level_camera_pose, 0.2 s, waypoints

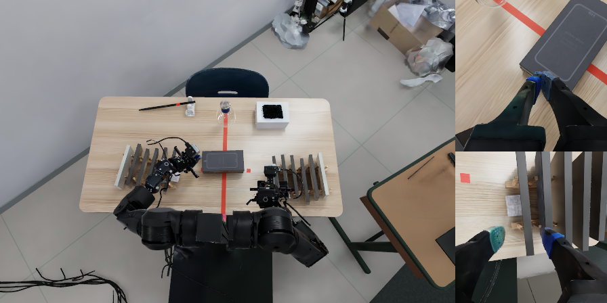R 181 1055 227, 29 86 43, 96 -28 -7, 44. L -135 1103 358, 58 67 45, 61 0 -79, 0. Camera 1210, -1 94 33, 100 1 0
R545764307529586543596472493044 L466776339558567545561500421000

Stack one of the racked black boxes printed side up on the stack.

R545764306529586542596471493044
